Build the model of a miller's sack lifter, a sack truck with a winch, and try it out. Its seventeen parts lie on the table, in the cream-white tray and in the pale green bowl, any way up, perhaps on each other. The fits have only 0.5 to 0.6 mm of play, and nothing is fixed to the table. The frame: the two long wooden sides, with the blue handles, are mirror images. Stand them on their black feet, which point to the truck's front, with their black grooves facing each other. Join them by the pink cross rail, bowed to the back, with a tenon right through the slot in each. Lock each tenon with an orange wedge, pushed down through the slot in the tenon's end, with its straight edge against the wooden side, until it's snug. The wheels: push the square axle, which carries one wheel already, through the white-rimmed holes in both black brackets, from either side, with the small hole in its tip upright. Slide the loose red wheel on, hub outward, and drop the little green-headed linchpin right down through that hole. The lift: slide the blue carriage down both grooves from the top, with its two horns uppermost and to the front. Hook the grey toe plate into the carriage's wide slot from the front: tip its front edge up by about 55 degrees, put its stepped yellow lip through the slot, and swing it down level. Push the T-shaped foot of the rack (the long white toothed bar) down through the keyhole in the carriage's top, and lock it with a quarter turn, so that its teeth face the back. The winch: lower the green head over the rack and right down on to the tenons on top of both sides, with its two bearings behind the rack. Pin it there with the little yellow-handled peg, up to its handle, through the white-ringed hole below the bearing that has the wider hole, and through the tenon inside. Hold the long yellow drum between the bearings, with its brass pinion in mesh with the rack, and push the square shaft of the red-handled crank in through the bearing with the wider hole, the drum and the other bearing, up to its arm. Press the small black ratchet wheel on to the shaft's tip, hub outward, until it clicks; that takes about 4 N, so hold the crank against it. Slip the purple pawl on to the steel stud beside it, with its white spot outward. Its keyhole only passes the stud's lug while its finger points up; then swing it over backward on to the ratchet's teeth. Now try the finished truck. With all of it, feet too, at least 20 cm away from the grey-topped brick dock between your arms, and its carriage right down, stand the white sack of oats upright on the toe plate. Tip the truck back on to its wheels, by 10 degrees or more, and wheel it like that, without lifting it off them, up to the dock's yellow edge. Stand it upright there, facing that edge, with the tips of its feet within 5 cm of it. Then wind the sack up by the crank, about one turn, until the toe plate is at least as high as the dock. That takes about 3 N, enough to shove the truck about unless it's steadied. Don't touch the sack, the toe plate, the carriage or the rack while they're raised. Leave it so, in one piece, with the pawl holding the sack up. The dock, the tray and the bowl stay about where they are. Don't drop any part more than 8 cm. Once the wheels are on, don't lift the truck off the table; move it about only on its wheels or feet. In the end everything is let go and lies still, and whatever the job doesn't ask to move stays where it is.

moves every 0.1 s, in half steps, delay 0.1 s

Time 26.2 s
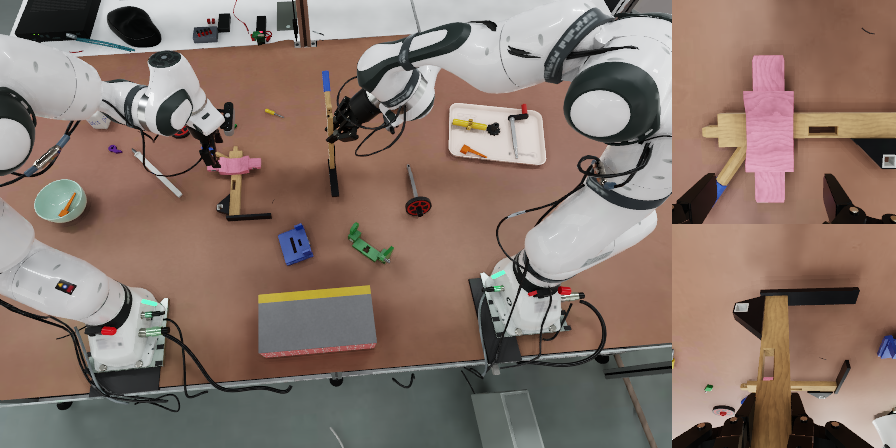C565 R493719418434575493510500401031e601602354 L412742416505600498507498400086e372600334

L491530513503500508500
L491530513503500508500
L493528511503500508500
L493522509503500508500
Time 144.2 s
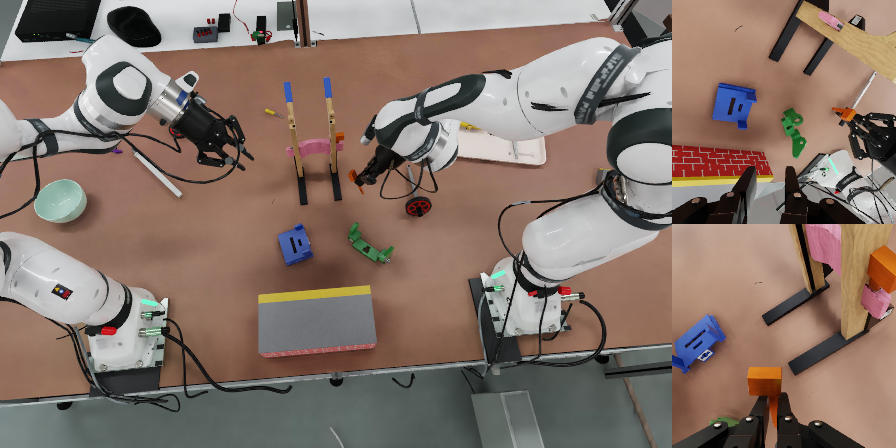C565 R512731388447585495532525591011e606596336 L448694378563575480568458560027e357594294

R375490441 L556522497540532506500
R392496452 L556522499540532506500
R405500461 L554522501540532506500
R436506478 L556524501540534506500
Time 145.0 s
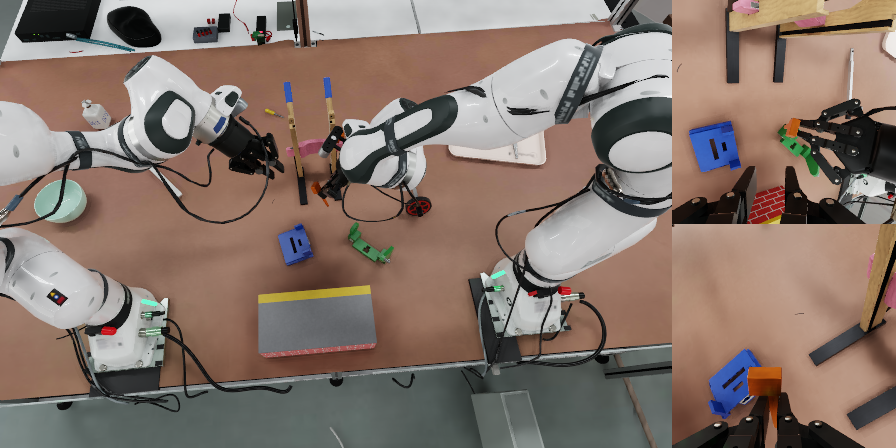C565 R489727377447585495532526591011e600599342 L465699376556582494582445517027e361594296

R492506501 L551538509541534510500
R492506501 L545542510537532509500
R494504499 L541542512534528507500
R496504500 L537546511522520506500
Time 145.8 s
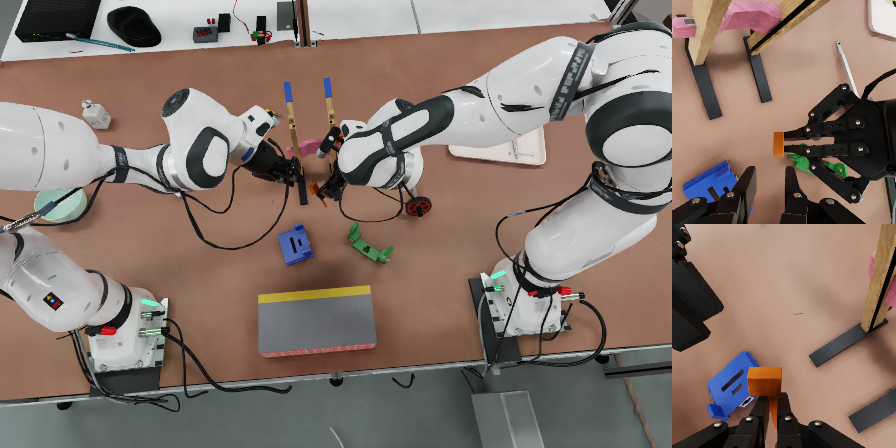C565 R488728377448585494533527591011e599600344 L476710376552585506585449486027e370594305

L513500507
L512498505
L510498505
L510498503
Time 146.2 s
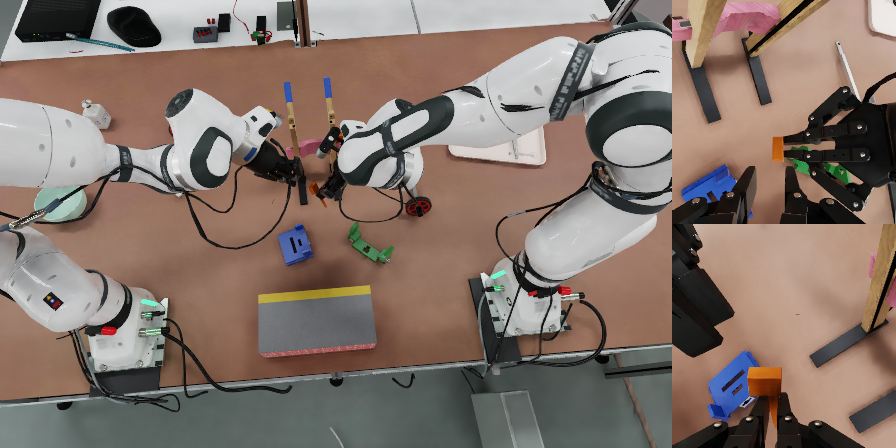C565 R488728377447585494533527591011e599600344 L476711376552585506585449485027e371594306

L506500503
L504502502
hold
hold
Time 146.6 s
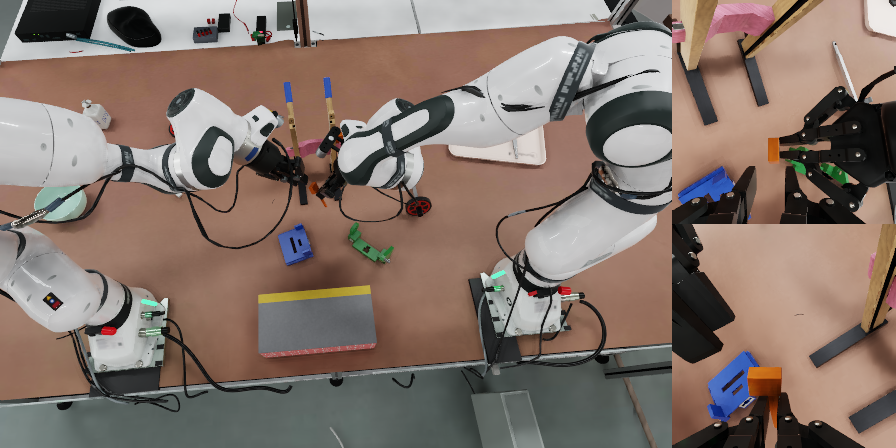C565 R488728377447585494533527591011e599600344 L478711377552585506585449484027e371594307

hold
hold
hold
hold
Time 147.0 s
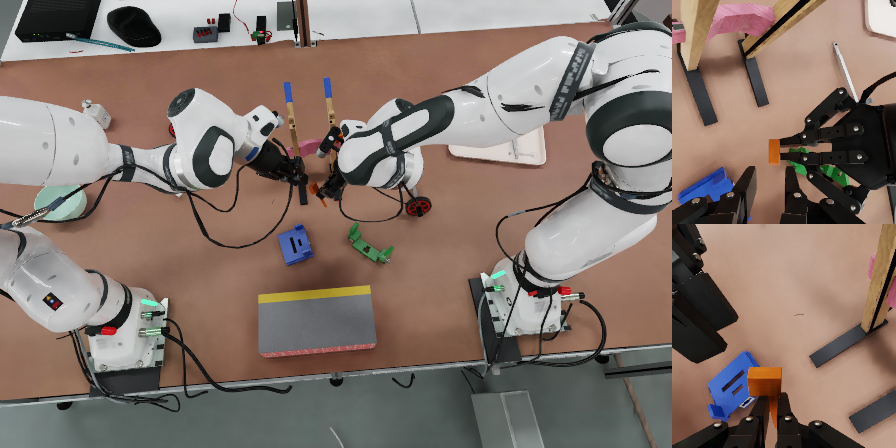C565 R488728377447585494533527591011e599600344 L478711377552585506585449484027e372594307

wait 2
L504508500
L510516501
L514524501500500502500
L518530504
L522534506
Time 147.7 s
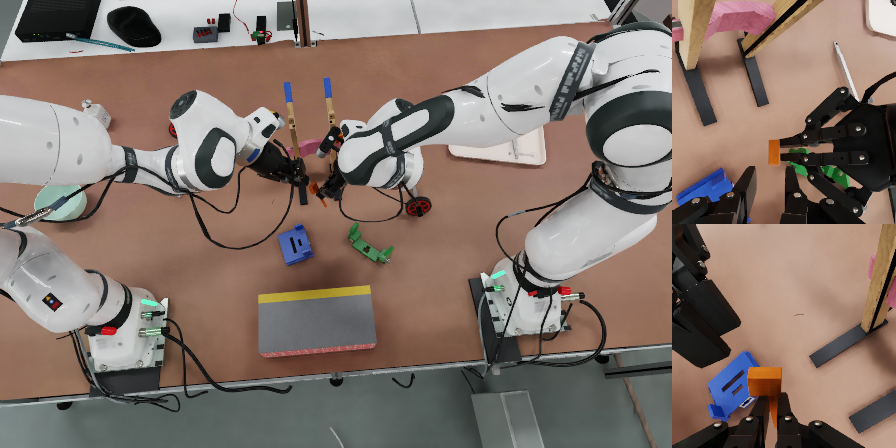C565 R488728377447585494533527591011e599600344 L478713377552585506585449484027e373595309

L522534506
L518524504
L516522503
L516518501
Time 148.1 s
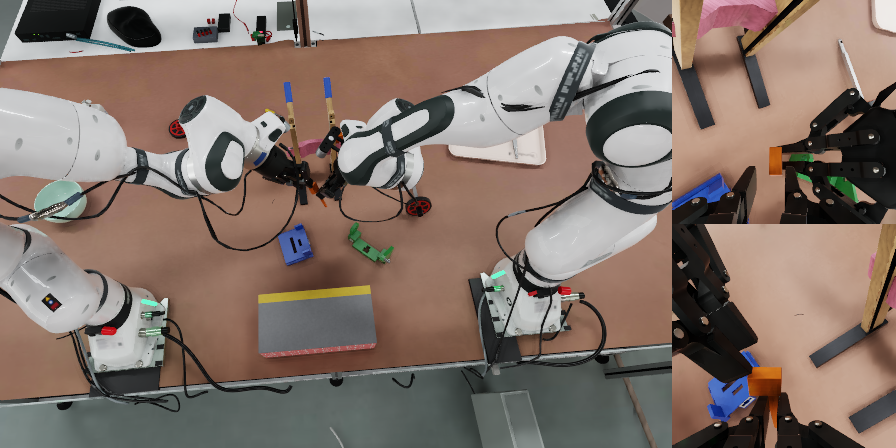C565 R488728377447585494533527591011e599600344 L480717378552585506585450484027e376595313

L516516501
L516516499
L516516499
L516518499
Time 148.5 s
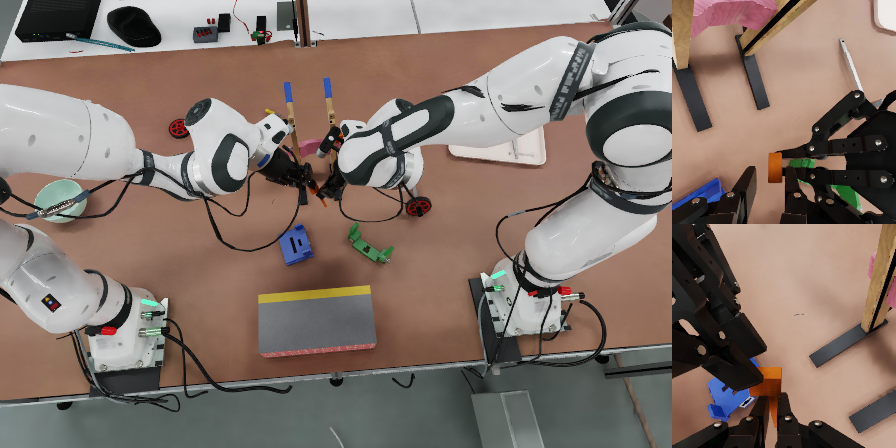C565 R488728377447585494533527591011e599600344 L482720378552585506585450484027e378596315

L514514499
L512510497
L510504497
L506502497
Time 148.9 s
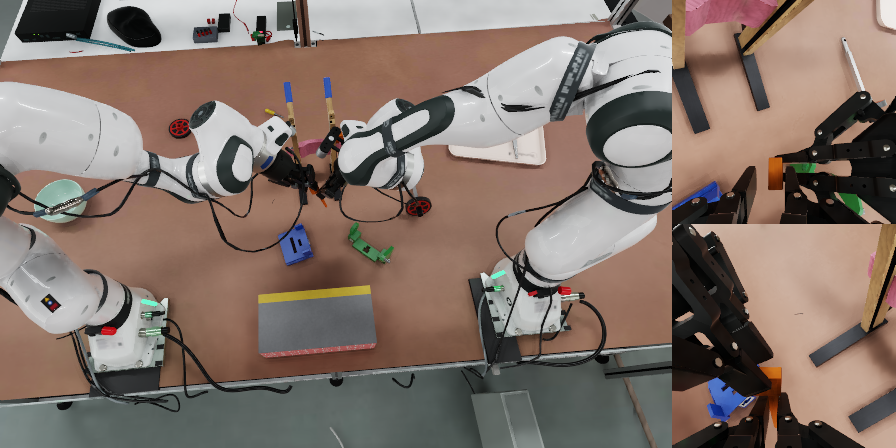C565 R488728377448585494533526591011e599600344 L483722378552586506585450485027e380597317

L506500497
L504500496
L504500496
hold
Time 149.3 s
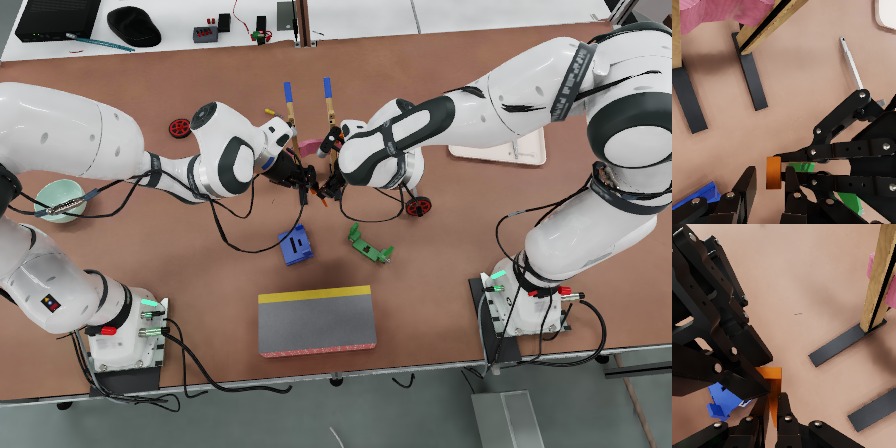C565 R488728377448585495533526591011e599599344 L484722378552585506585450484027e380597317

hold
L498500504
L497500506
L498500504
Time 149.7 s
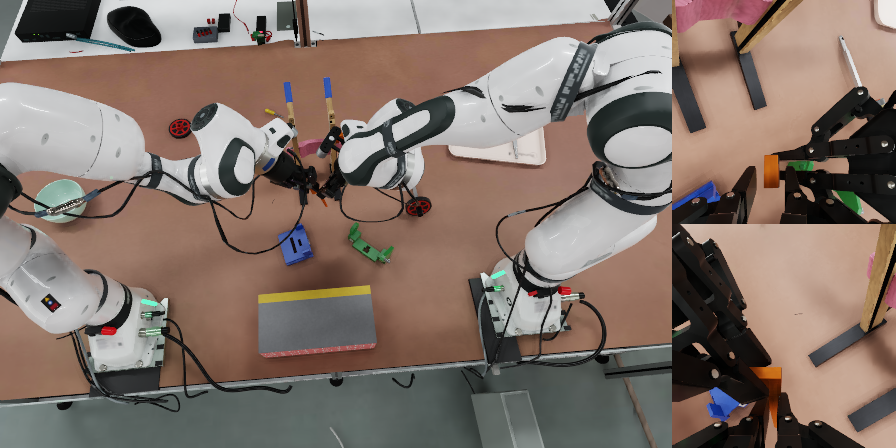C565 R488728377448585495533526591011e599599344 L484722378552585506585450484027e381597317

hold
hold
hold
L500500498498500502473
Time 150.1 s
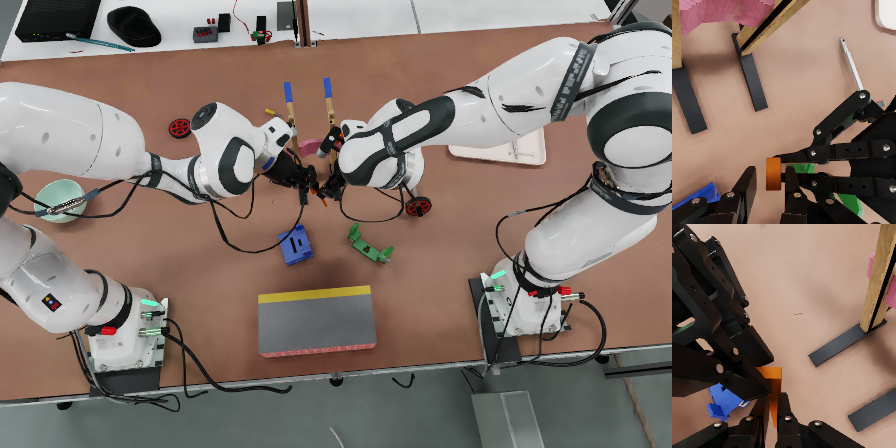C565 R488728377448585495533526591011e599599344 L484722378552585506585450484027e381597317

L500500498498500502473
L500500498498500502475
L498502500498500502488
L498502500498500502488
